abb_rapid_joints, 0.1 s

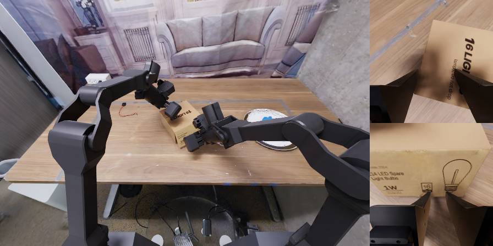R joints 27 108 59 -1 -1 -2, 404 -35 34, 55 32 -77, 50 -87 0, 25. L joints -11 126 106 -44 17 30, 511 101 100, 37 -36 -85, -70 -71 0, 61. Camera 8 23 542, 69 1 -73, 0 -100 -1
T_ROB_R: MoveAbsJ [27.4,108.2,58.6,-1.2,-1.5,-1.7], vmax, fine, tool0;
T_ROB_R: g_MoveTo 24.9;
T_ROB_L: MoveAbsJ [-11.2,125.6,106.2,-43.7,16.7,29.5], vmax, fine, tool0;
T_ROB_L: g_MoveTo 61.2;

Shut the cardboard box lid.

T_ROB_R: MoveAbsJ [27.4,109.0,58.2,1.2,-1.4,-1.7], vmax, fine, tool0;
T_ROB_R: g_MoveTo 25.9;
T_ROB_L: MoveAbsJ [-11.5,126.2,106.5,-44.6,16.2,29.5], vmax, fine, tool0;
T_ROB_L: g_MoveTo 60.9;
